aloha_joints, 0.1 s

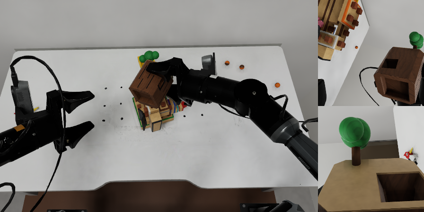R joints 31 83 -67 79 30 1, 314 8 363, 45 85 -26, -9 -25 -96, 72. L joints 10 50 -50 -60 63 -29, 233 169 356, 58 -70 -41, 39 -20 90, 86. Camera -1 4 850, 44 0 -90, -2 -100 -1
[0.171, 0.869, -0.880, -1.041, 1.091, -0.501, 0.86, 0.545, 1.457, -1.175, 1.377, 0.530, 0.018, 0.72]

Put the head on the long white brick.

[0.295, 0.905, -0.872, -0.986, 1.176, -0.382, 0.86, 0.587, 1.445, -1.170, 1.341, 0.400, -0.056, 0.31]
